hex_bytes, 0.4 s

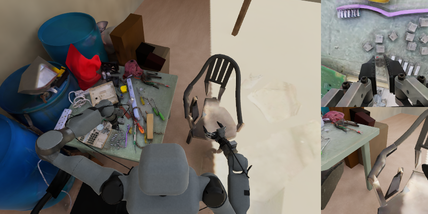R 317 1026 513, -28 27 92, 95 -2 30, 100. L -334 1156 538, 0 100 0, 6 0 -100, 11. Camera 1207, -1 85 53, 100 1 0

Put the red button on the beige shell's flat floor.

8008008008008008000005E68A87FF7F77F88B8FFF
